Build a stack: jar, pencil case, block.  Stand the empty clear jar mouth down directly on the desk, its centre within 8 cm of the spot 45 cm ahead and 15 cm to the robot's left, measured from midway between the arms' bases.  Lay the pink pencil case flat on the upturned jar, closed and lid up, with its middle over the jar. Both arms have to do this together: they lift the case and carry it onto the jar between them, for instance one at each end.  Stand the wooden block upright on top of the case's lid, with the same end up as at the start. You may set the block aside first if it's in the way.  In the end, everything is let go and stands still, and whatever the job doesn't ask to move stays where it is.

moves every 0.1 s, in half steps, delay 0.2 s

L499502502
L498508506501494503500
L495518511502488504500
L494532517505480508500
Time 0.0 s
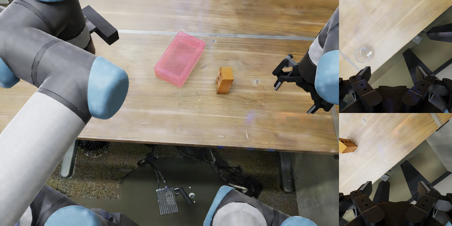C565 R578652328499600495572497431085 L454648335498600500571501429085

L491546525505472510500
L488560530507464514500
L483572537508456517500
L481584540511448519500
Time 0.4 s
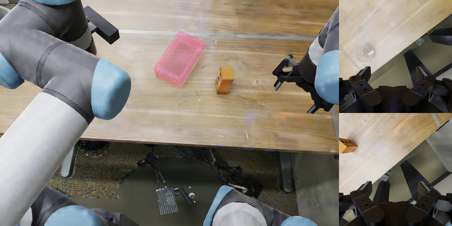C565 R578652328499600495572497431085 L454651337496600502576504435085

L477592543516442520500
L474600545519436522500
L471606545524432522500
L467610543528428523500
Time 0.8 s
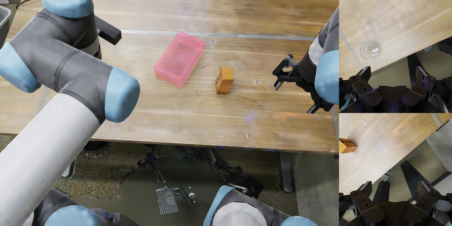C565 R578652328499600495572497431085 L452659342488599505587513452085

L464610541531426522500
L462610537536424521500
L458608532540422519500
L456606528543422518500
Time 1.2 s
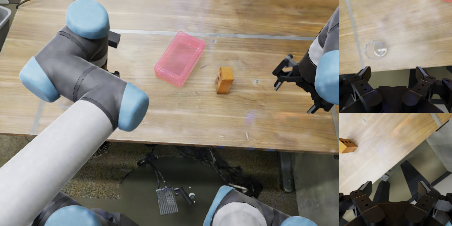C565 R578652328499600495572497431085 L448672348477597511595525482085

L452602524547422516500
L450596518550424515500
L449588512552428512500
L450582508555430511500
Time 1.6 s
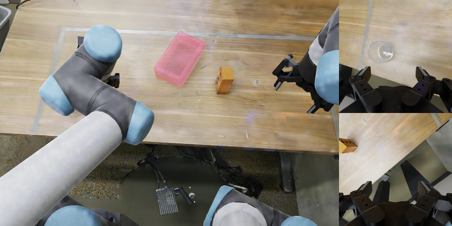C565 R578652328499600495572497431085 L443684352465592518593532519085

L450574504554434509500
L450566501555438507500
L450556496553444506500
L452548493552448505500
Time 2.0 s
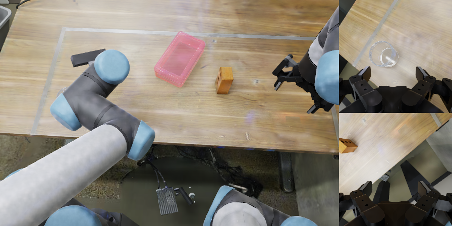C565 R578652328499600495572497431085 L437694354454585526581528552085

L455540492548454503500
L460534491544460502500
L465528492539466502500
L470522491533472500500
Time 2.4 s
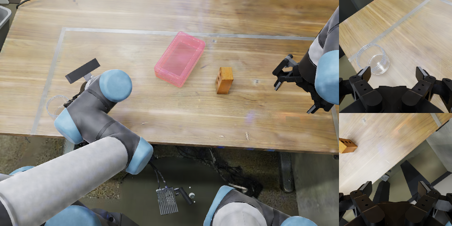C565 R578652328499600495572497431085 L432700354446578532566515574085

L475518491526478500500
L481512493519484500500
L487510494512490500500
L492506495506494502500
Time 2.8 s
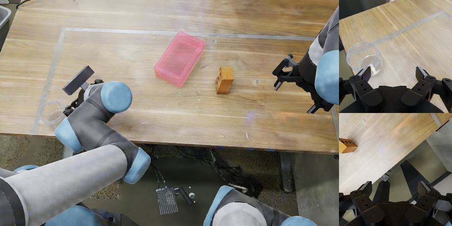C565 R578652328499600495572497431085 L428702353442573536556503583085

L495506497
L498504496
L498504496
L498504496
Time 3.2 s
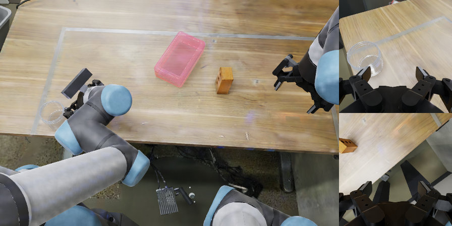C565 R578652328499600495572497431085 L427703353440571537553500585085

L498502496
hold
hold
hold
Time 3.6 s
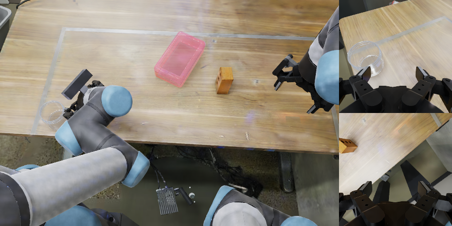C565 R578652328499600495572497431085 L427703352440571537553500585085

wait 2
L493498493501490498500
L485500486501482498500
L480500480501474498500
L476500478501472498500
L476500478500470500500
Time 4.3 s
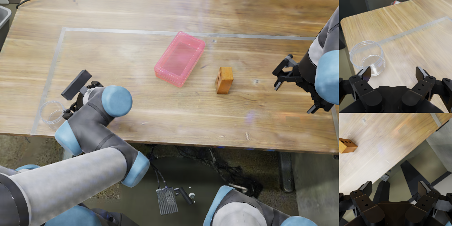C565 R578652328499600495572497431085 L426704351439571535550501586085

L475498479500472500500
L477498480500472500500
L480498483501474498500
L482498484501476498500
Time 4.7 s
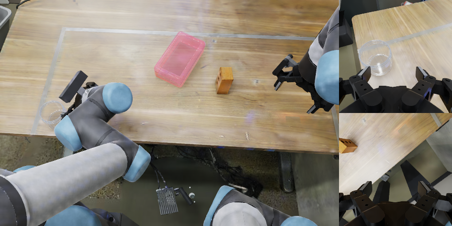C565 R578652328499600495572497431085 L423704349435571528540501592085

L484500485501478498500
L486500489501482498500
L488500490501484498500
L488500490500486500500
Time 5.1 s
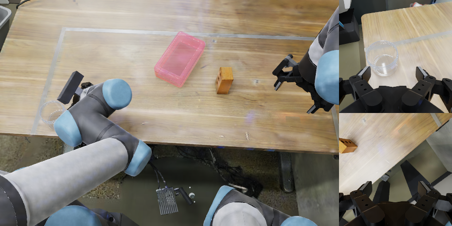C565 R578652328499600495572497431085 L421704346433571521531501595085

L489500491500486500500
L488500492500486500500
L490500494500488500500
L490500494500488500500
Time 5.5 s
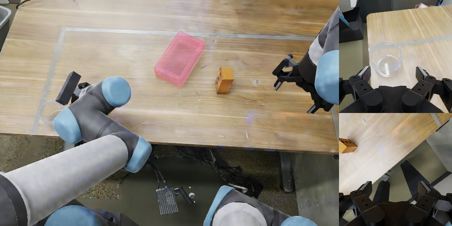C565 R578652328499600495572497431085 L420704345432571518525501597085

L492500495500490500500
L492500495501490498500
L493500496501490498500
L493500496501492498500
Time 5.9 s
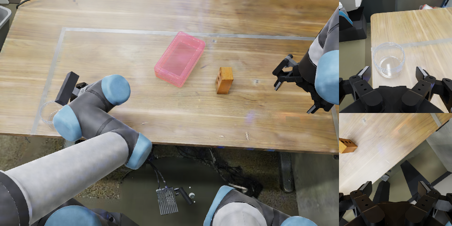C565 R578652328499600495572497431085 L419704344431571514521501598085

L493500496500492500500
L494500494500492500500
L494500494500492500500
L494500494500490500500
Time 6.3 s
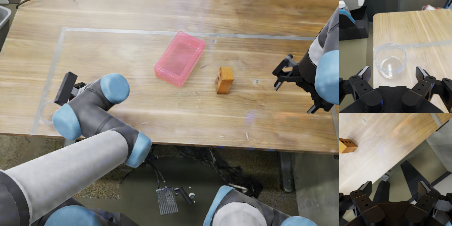C565 R578652328499600495572497431085 L418704343431571512518501598085

L493500496500490500500
L493500496500490500500
L495500497501492498500
L497500498
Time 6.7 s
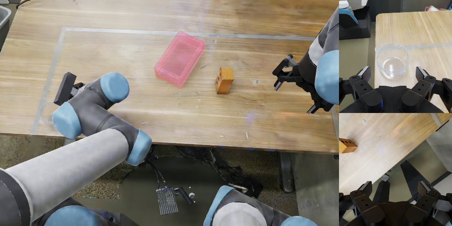C565 R578652328499600495572497431085 L417704343430571510515501599085

L496502500
L497500501
hold
hold
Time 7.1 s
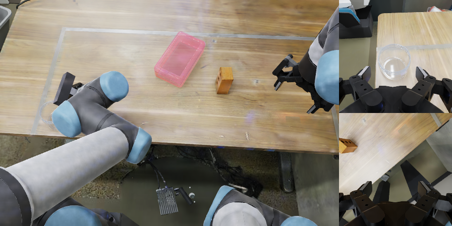C565 R578652328499600495572497431085 L417704342430571509513501599085

hold
hold
hold
hold
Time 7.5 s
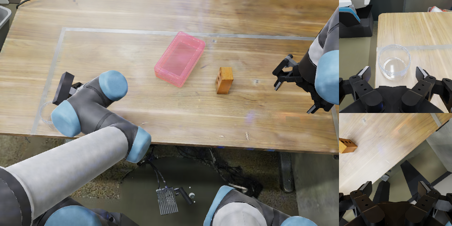C565 R578652328499600495572497431085 L416704342430571508512500599085

hold
L493510500
L484518502
L478526505
L476526504
L472528503
L470530502
L473528502
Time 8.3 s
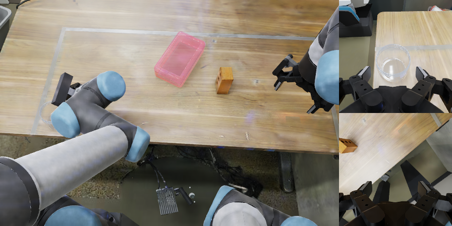C565 R578652328499600495572497431085 L415706343431571508512500599085

L471528500
L471528500
L468530501
L468532501
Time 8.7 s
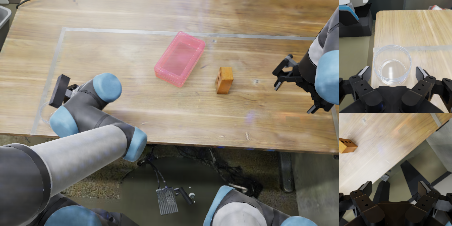C565 R578652328499600495572497431085 L412709344431571508512500599085

L468530501
L469530499
L472526499
L475524498
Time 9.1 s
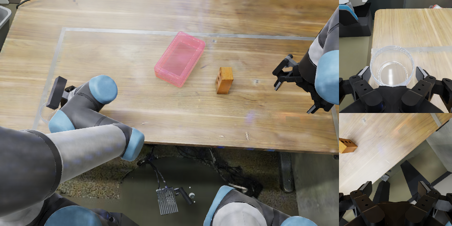C565 R578652328499600495572497431085 L408713344431571509512500599085

L479518499
L482514498
L488510497
L491506496
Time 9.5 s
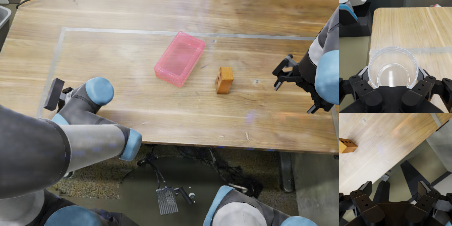C565 R578652328499600495572497431085 L405716345431571509512500599085

L495504497
L496502495
L498502496499502502460
L498502496499502502460
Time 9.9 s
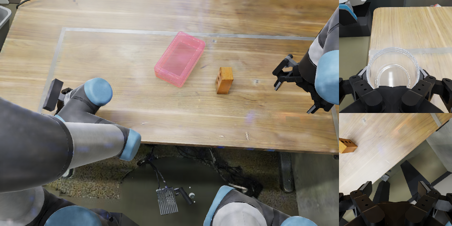C565 R578652328499600495572497431085 L404716345431571509512500599085

L498500496499502502460
hold
L501500498499500502460
L501500498500500500460
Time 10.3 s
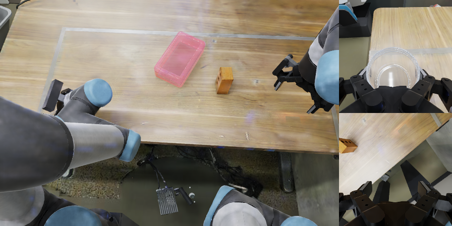C565 R578652328499600495572497431085 L404717344430571509512500599083

L503500499500500500460
L502500501
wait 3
L502490501498500492490
L503478499497500486490
L503466499497500479490
L502468501499500483490
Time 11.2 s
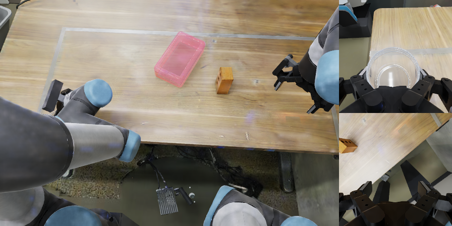C565 R578652328499600495572497431085 L404716344430571509512500599083

L502466501498500473490
L501466503498500463490
L501464503495500452490
L501462503494500446490
